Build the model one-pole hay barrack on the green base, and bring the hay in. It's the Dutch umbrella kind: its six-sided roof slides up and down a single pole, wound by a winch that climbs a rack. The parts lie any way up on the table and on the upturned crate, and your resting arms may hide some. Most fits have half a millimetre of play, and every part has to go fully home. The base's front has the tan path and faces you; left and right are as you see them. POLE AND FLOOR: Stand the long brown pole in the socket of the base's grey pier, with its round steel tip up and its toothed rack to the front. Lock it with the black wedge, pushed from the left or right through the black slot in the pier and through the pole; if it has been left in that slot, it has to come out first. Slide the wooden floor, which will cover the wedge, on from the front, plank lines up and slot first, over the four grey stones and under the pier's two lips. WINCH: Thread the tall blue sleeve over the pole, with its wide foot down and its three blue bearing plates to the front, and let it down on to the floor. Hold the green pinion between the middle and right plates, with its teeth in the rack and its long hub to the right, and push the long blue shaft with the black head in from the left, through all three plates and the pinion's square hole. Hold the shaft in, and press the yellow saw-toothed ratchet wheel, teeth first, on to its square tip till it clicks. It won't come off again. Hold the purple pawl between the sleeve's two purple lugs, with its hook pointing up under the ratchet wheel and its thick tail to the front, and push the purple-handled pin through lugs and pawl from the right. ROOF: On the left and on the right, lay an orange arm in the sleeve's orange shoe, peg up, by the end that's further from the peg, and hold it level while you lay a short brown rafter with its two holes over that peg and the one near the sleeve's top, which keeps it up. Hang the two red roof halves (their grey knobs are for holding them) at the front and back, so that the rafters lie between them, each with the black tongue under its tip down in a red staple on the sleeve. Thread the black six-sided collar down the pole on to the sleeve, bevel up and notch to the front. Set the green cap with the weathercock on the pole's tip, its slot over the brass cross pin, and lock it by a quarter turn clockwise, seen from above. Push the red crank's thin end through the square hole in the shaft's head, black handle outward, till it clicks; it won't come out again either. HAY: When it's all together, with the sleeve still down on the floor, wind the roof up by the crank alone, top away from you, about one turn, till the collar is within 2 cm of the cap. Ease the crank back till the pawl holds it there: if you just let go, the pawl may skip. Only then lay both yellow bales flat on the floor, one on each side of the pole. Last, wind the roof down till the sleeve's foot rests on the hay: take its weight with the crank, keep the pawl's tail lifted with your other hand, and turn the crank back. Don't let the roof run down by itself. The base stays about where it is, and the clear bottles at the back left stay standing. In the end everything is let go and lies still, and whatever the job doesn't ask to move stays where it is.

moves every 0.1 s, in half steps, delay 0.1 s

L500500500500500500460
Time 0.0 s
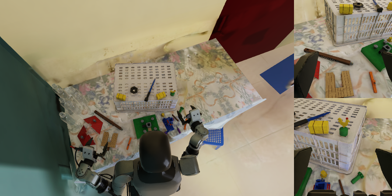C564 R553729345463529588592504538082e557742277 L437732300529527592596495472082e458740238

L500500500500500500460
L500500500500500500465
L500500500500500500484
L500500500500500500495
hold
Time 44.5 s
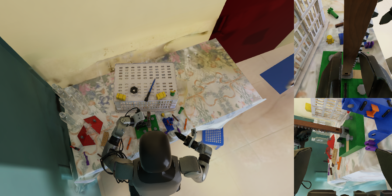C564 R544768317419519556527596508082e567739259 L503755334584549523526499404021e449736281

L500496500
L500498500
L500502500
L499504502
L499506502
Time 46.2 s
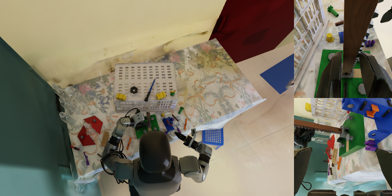C564 R544768317419519556527596508082e567739259 L503757334584549522526499403021e449737280

L501496503
L502496501
L502496501
L502496501
L502496501
L502496501
L502496501
L502496501
L502496501
L502496501
L502496501
L502496501
L502496501
L502496501
L502496501
L502502501
L502506501
L502510501
L502510501501500503490
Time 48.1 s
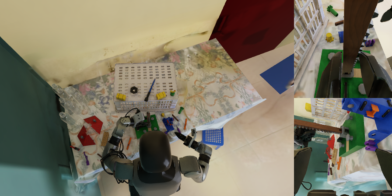C564 R544768317419519556527596508082e567739259 L503758335584549522526499403021e450737280

L502510501
L500510500
L500510500
L500510500
L500512500499500502490
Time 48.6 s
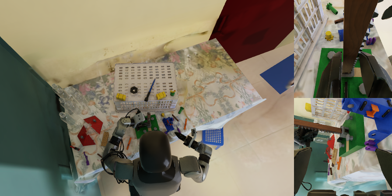C564 R544768317419519556527596508082e567739259 L503760334584550522525500403021e450737280

L500512500
L500510500
L500510500
L500510500
L498512499
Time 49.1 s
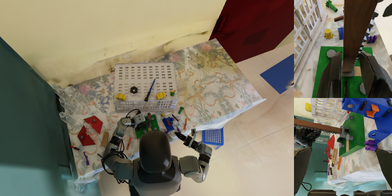C564 R544768317419519556527596508082e567739259 L503762335583551521525499403021e450737280

L498510499
L498508499
L498506499
L498506499
L498506499
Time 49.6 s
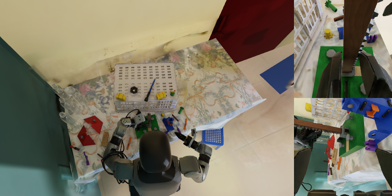C564 R544768317419519556527596508082e567739259 L503762334584550521524500403021e451738280

L498506499
L498506499
L498506499
L498506499
L498506499
L498506499
L498506499
L498506499
L498506499
L498506499499498502519
L498506499497498501519
L501504498497500501515
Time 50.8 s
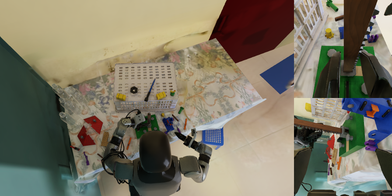C564 R544768317419519556527596508082e567739259 L503763335583551523526500404037e451738280

L503498499
L503496499
L502496501
L503496499
L503494499
L502494501
L502494501
L502494501
L503494499
L502494501
L502494501
L502494501
L502494501
L502494501
L502494501
L502494501
L502494501
L484488497e489496495
L455474488e472488483
L446466485e465484477
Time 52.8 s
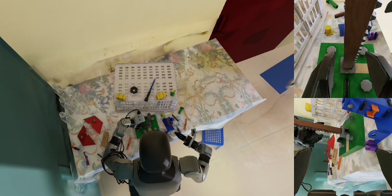C564 R544768317419519556527596508082e567739259 L500763334582553522526500403039e450737279

L468474490e478490485
L491486495
L499494497
hold
hold
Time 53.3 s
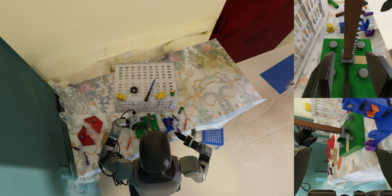C564 R544768317419519556527596508082e567739259 L496759333583552522525501403039e446735277

hold
L476520497497500510500e495498496
L428564490489502534500e487492496
L380600482482504559500e480484496
L382594476480504557500e482486497
